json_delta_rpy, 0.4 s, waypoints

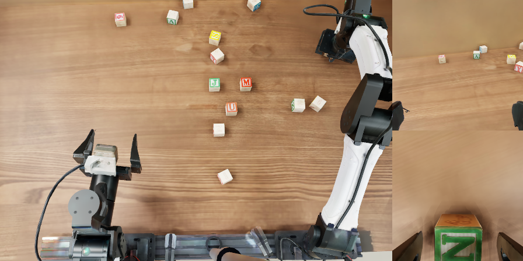R 553 -374 17, 30 -13 -94, -36 -93 1, 61. L 243 232 181, 99 -11 -8, -12 -99 -7, 94. Camera 21 46 902, 31 0 -95, -2 -100 0

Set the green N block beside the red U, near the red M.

{"right": {"position": {"x": 3.0, "y": -1.7, "z": 2.1}, "rotation": {"roll": 0.1, "pitch": -1.0, "yaw": -0.8}, "grip": 0.66}, "left": {"position": {"x": 0.0, "y": -0.1, "z": 0.2}, "rotation": {"roll": 0.0, "pitch": -0.1, "yaw": 0.0}}}
